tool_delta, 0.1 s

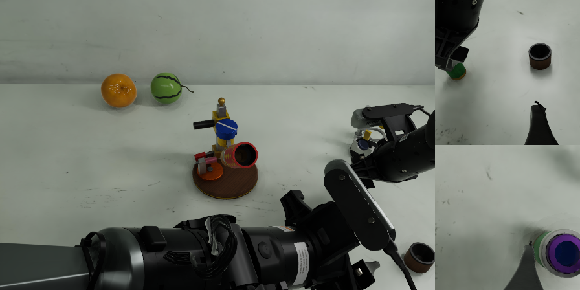R 267 468 440, -13 87 48, 97 1 25, 51. L 166 375 235, 75 53 40, 35 19 -92, 42. Camera 527, 1 67 74, 100 -1 0

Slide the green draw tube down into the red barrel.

R502498511501500498501 L500500500500500500499
